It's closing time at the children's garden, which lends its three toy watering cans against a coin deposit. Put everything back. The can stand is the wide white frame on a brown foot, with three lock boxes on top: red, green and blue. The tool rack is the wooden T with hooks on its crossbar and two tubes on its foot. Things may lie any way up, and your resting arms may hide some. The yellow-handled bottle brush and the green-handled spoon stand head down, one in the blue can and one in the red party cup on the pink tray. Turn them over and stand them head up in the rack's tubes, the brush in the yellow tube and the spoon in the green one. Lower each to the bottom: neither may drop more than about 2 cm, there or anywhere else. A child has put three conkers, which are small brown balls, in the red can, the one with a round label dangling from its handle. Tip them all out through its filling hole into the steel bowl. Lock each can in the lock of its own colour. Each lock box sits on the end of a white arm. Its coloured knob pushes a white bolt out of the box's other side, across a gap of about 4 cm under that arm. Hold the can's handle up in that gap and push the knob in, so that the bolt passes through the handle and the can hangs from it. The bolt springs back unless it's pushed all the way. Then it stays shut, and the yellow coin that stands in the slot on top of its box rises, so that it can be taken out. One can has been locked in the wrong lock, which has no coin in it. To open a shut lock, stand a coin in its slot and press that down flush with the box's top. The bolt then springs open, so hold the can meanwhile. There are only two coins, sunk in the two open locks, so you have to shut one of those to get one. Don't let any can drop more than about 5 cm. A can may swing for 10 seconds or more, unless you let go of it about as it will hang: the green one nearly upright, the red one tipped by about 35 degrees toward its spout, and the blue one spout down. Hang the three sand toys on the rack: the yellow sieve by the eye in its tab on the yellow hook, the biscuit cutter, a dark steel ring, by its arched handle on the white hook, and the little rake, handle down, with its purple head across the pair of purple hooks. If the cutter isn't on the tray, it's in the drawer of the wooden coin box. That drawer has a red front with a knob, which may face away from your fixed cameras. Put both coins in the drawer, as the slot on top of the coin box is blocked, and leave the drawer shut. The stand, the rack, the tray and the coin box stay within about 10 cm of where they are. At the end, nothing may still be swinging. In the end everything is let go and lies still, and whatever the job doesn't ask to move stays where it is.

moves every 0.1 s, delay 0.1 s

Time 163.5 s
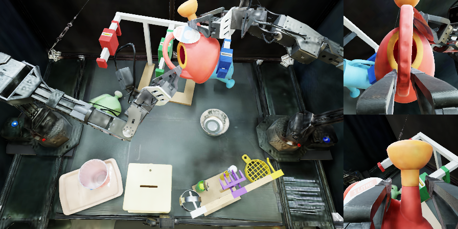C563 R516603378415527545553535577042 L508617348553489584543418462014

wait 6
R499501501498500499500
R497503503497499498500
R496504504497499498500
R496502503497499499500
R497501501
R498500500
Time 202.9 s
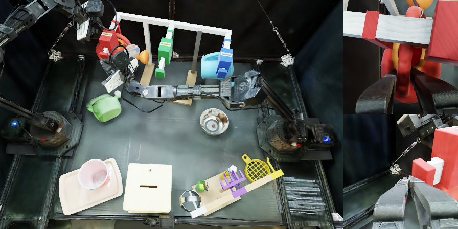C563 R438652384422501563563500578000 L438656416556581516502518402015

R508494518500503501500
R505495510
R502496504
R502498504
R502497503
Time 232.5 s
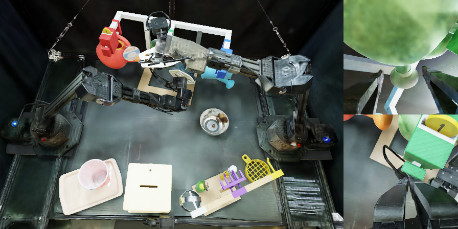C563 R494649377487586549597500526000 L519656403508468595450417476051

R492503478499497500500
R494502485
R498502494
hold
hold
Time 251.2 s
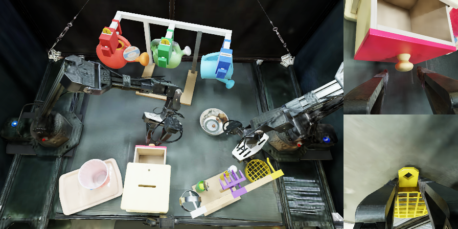C563 R581709305515596478581500558024 L484698318462560430414449503038

R500500500500500500504
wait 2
R500488501 L502496505
R500477501 L506491511
R495471497498499502500 L508486518
R488470493496498504500 L510484523
R484473489493494506500 L505477524503498501500
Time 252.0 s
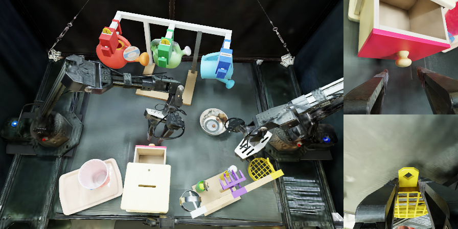C563 R582703305515596478581501559024 L487694321462561430414450504038

R480475486491491508500 L499470523506498503500
R480480487491492508500 L497470519507498502500
R482482488492492508500 L495464518508496500500
R482483490492491509500 L493459519510494499500
R482482490492490509500 L492456522512493498500
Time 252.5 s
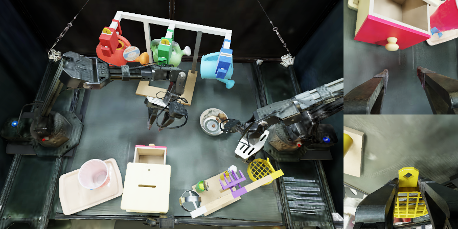C563 R576695301510594468572515568024 L486684329461564434417445495038

R486487493495494506500 L494467516508495498500
R486487494495494507500 L493467516508494497482
R486486495494491508500 L490465518509492497482
R484484495493490509500 L488460522510490496489
R488488496495493507500 L489471517507493498500
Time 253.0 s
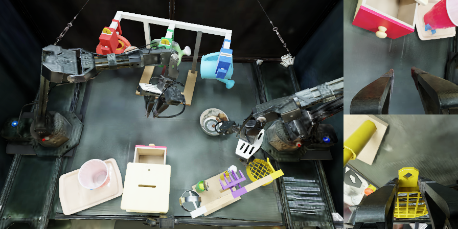C563 R572690298506592461560528575024 L484670336469574440417448479022

R488488496496493507500 L488473518506492498500
R488487497496491508500 L486471519506490497500
R486485497495490509500 L483465523507488496500
R489488497496493507500 L486474518505492497500
R489488498496493507500 L486476519505492497500
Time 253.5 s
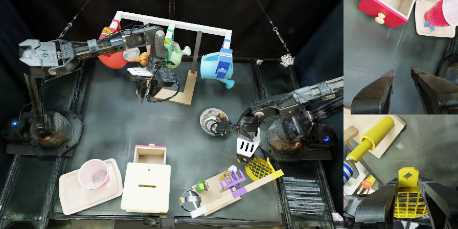C563 R569687298504590456547537580024 L479658344480580444419454463021

R489488498496490509500 L484475521506490497500
R488486499496489510500 L481470526507488497500
R490489499497493507500 L485478520505491498500
R491488499496492507500 L485480520505491497500
R491487499496490509500 L484477523505490496500
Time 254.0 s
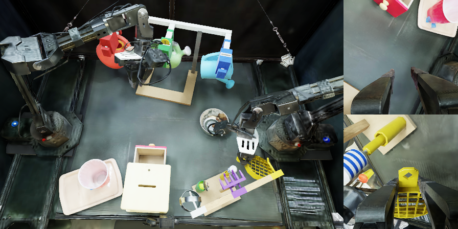C563 R567684298502588452532545584024 L473649353490585448423460450021

R490487500496489510500 L481472528506488495500
R491489499497493507500 L486481523505491497500
R492489499497493507500 L486481523505491497500
R491488499497491509500 L484479525506489497500
R491487500496489510500 L480475531507487496500
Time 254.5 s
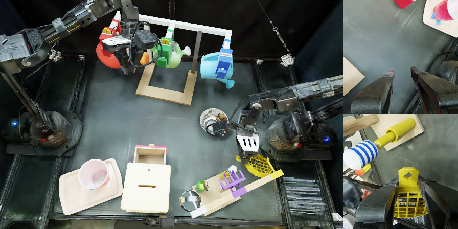C563 R565681298502586449515550585024 L467641362500588452430466437021

R492488500497493508500 L485481524506491497500
R492488500497492508500 L485484524505490497500
R493488500497490509500 L483482526506489497500
R492487501496489510500 L479479532507487496500
R493489500497493507500 L483484525505490497500
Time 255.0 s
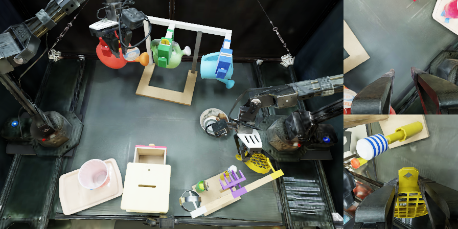C563 R564678299501584446497554584024 L460633373511591460439474425021

R493489500497493507500 L483486524505489498500
R494488500497490509500 L482485527506488498500
R493486500496488510500 L478483532507486497500
R493489500497493508500 L483487524505490497500
R494489500497492508500 L482488524506490497500
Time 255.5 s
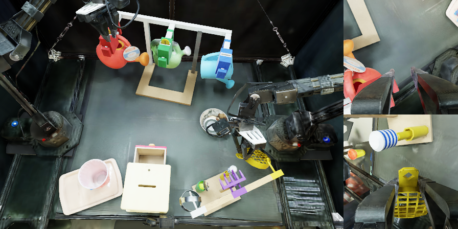C563 R564676299501582443480556580024 L453627385520593469452482414021

R494488500497489509500 L481487527506488497500
R494486500497488510500 L479486530507487496500
R494485500496487511500 L477488531508486496500
R495484500495484512500 L477489530508486496500
R495482500494483513500 L481490525508488496500
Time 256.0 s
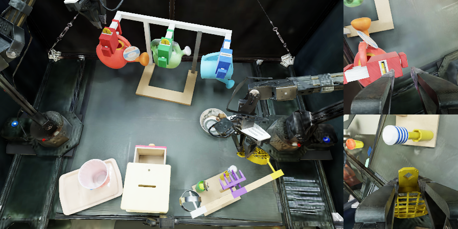C563 R564672300502580440459556572024 L444623396528594480466490406021

R495482500494482514500 L483492521507490497500
R495482499494482513500 L489494514506493498500
R495482499494482513500 L492497511504495499500
R496482499493482513500 L496499506503497499500
R497482499493482513500 L497499504
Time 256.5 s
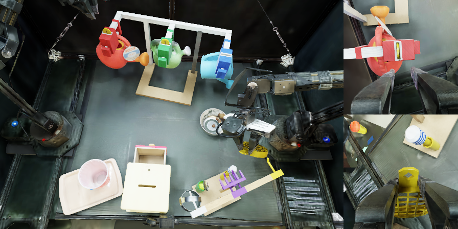C563 R564667300505576435433551554024 L440620402533594490476498403021

R498482499493482512500 L497500502
R498481498493482513500 L498501502
R499482499493482513500 L497501502
R500482498493482512500 L497501502
R500482498493481512500 L498501502
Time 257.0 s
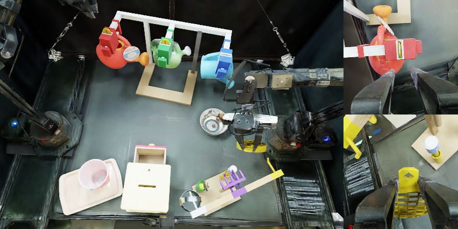C563 R565661300513571430411539524024 L439620403534594492478500403021

R501482498493481512500
R502482496493481512500
R503483496494481512500
R504483494494481512500
R505484493494481512500
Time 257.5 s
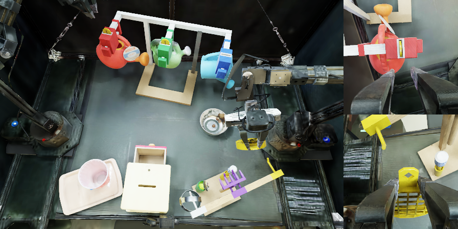C563 R567655300521567429403525494024 L439620403534594493478500402021

R506486491494482511500
R506488491495484510500
R504490492496488508500
R503490492496490508500
R503490491497491508500
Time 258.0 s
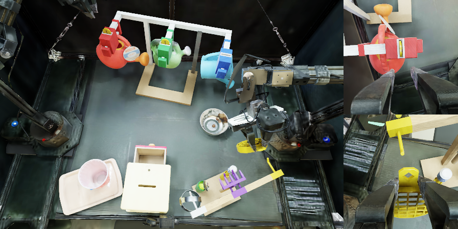C563 R570652298528566431405511472024 L439620403534594493478500402021

R502491492497492506500
R501492493497494505500
R501493494498495505500
R501493493498495505500
R501493493498495505500
